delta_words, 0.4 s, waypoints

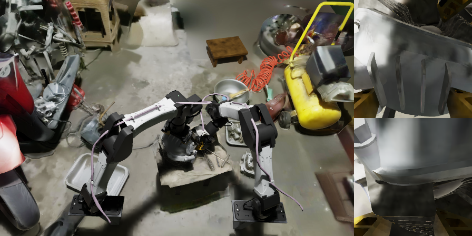R 102 926 482, -66 65 -39, -54 -4 84, 39. L 11 834 468, -3 100 1, 86 3 -52, 65. Camera 985, 1 83 56, 100 -2 0

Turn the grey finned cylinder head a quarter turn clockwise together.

R left 11 up 9 near 55 tipnear 3 cw 19 tipleft 1 close 39 L left 9 up 5 near 28 tipnear 1 cw 16 close 41
